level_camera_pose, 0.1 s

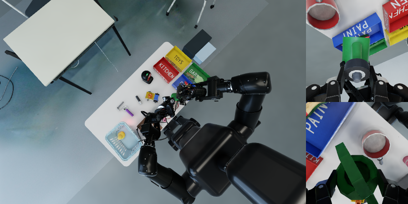R 217 852 123, -15 99 5, -13 3 -99, 69. L 146 807 85, 54 70 46, -34 -32 89, 42. Camera 1047, 0 100 10, 100 0 0
R554713281485599505487503401069 L536702271554570546466468589042

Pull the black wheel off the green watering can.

R554713281484599505487503401027 L536701271553570548460471587000
